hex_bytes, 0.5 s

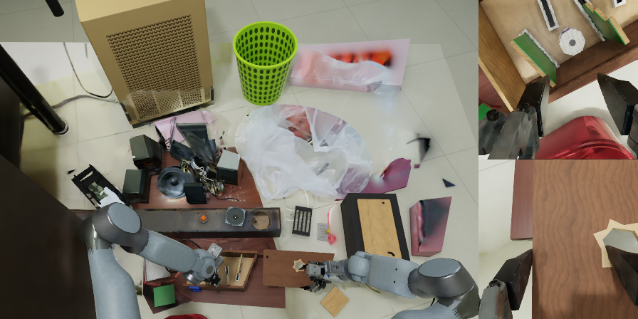R 222 1410 240, -57 82 2, 5 0 100, 69. L -129 1407 234, 4 100 0, 85 -4 -52, 43. Camera 1528, -1 88 48, 100 2 0

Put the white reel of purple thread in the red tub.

80080080080080080080A8BF7FE81B7C580E846933
